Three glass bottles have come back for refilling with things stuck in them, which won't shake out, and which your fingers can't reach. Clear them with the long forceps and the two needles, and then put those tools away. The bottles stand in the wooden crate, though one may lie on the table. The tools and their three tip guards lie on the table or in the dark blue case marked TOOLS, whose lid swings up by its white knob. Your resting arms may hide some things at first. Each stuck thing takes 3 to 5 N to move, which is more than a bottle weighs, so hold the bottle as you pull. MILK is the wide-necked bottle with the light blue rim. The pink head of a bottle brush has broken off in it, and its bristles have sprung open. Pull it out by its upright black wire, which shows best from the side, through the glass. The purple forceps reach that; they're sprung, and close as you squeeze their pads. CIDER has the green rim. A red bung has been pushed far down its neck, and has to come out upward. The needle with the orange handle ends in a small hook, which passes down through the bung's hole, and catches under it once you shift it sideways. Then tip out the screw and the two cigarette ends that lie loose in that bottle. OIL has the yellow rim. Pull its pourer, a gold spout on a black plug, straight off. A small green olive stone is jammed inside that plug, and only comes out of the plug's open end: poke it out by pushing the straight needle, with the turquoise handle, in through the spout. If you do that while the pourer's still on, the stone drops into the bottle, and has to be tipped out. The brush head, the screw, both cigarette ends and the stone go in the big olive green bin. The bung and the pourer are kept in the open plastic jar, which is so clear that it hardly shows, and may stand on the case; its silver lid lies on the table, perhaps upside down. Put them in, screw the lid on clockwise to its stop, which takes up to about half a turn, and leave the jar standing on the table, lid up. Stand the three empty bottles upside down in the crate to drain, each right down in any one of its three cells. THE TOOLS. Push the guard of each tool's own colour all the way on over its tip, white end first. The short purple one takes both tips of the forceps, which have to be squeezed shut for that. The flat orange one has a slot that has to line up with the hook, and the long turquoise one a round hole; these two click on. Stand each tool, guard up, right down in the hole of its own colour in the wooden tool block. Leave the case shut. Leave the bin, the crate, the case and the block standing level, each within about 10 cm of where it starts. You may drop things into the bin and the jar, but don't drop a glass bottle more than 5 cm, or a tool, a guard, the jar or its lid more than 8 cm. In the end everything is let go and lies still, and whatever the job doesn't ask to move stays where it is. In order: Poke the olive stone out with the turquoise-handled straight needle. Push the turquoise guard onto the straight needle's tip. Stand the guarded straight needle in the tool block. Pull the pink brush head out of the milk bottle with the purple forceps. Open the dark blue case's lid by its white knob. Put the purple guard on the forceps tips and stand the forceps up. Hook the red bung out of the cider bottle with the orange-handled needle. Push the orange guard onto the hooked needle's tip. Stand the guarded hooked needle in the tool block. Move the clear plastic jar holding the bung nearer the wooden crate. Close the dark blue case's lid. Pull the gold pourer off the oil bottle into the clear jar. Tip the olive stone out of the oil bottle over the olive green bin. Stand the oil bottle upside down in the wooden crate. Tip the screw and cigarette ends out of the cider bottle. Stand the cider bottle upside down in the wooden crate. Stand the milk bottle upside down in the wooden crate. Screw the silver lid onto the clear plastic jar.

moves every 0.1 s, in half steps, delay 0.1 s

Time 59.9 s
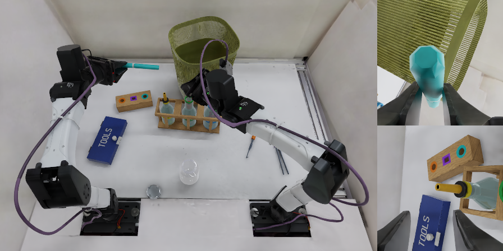C560 R502667382455539581569572504034 L443657398527545585516411542014

R622580463471478457500 L479528515521502571490
R623582461471478457500 L477530514520502572490
R626584460471478457500 L478530512520504572490
R625586457470478459500 L478528512518504571490
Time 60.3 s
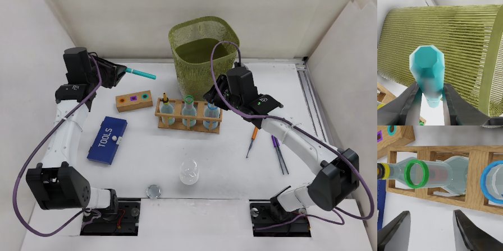C560 R521680380461558571582556499034 L440663399515545588543417535014

R626582460471478460500 L485528509516506570490
R627576463472480463500 L488526507515508569490
R626574465474480464500 L492528505513510568490
R623576465474480464500 L492528505512510565490
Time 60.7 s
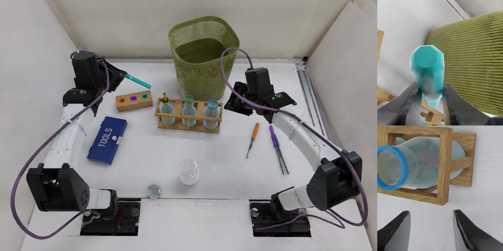C560 R542692379471574560592539496034 L439669399506545589567432529014

R620582466471480464500 L493528503512510565490
R618588465467478467500 L493526503511510564490
R617590464464478467500 L493524503511510564490
R616588461465478470500 L492520505512508565490
